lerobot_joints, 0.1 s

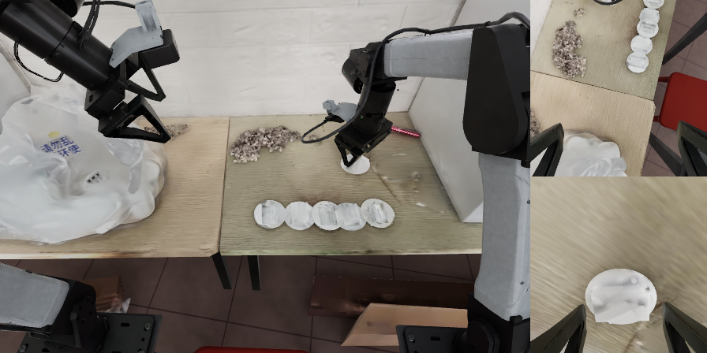R joints 17 126 97 -60 0 -25, 401 -179 31, 0 0 -100, 67 -75 0, 66. L joints -8 81 88 -82 29 60, 259 183 266, 16 -51 -84, -95 -32 1, 97. Camera -86 5 552, 62 4 -78, 4 -100 -2
{"right_j1.pos": 16.9, "right_j2.pos": 126.3, "right_j3.pos": 96.6, "right_j4.pos": -60.3, "right_j5.pos": 0.1, "right_j6.pos": -24.9, "right_grip.pos": 67, "left_j1.pos": -7.6, "left_j2.pos": 81.1, "left_j3.pos": 87.9, "left_j4.pos": -81.9, "left_j5.pos": 29.1, "left_j6.pos": 59.8, "left_grip.pos": 99}

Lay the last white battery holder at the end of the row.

{"right_j1.pos": 17.1, "right_j2.pos": 126.7, "right_j3.pos": 95.0, "right_j4.pos": -58.9, "right_j5.pos": 0.4, "right_j6.pos": -24.8, "right_grip.pos": 67, "left_j1.pos": -7.6, "left_j2.pos": 81.1, "left_j3.pos": 87.9, "left_j4.pos": -81.9, "left_j5.pos": 29.1, "left_j6.pos": 59.8, "left_grip.pos": 100}
